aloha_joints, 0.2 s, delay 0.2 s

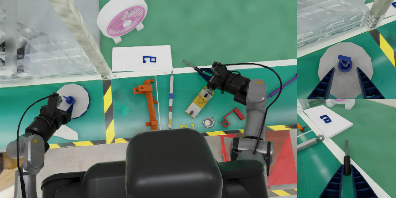R joints -17 -28 -14 -54 94 -64 -7, 430 -268 20, 53 63 -56, 76 -65 0, 16. L joints 22 38 9 -109 -112 -44 -50, 320 346 69, 65 -28 -70, -39 -92 0, 49. Camera 129 3 1147, 17 -1 -99, -8 -100 0
[0.390, 0.656, 0.162, -1.908, -1.953, -0.761, -0.868, 0.48, -0.300, -0.489, -0.252, -0.951, 1.647, -1.122, -0.123, 0.16]

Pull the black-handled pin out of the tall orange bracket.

[0.390, 0.656, 0.162, -1.908, -1.953, -0.761, -0.868, 0.49, -0.312, -0.481, -0.258, -0.914, 1.638, -1.116, -0.160, 0.29]
